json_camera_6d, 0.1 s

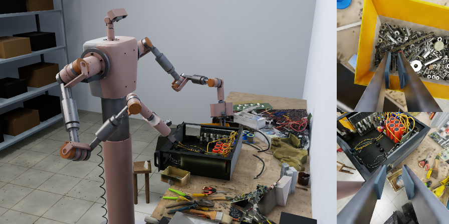R 13 124 1608, 57 62 54, 46 30 -84, 27. L 348 100 2182, 7 100 4, -98 7 -20, 11. Camera 879, 0 -94 -34
{"right": {"position": [0.013, 0.124, 1.608], "rotation": [0.680, -0.724, 0.111, 0.457, 0.301, -0.837], "gripper": 0.027}, "left": {"position": [0.348, 0.100, 2.182], "rotation": [0.200, 0.029, -0.979, -0.978, 0.073, -0.197], "gripper": 0.011}}

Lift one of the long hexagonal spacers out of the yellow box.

{"right": {"position": [0.013, 0.124, 1.608], "rotation": [0.680, -0.724, 0.112, 0.458, 0.301, -0.837], "gripper": 0.026}, "left": {"position": [0.348, 0.102, 2.183], "rotation": [0.203, 0.030, -0.979, -0.977, 0.071, -0.200], "gripper": 0.011}}
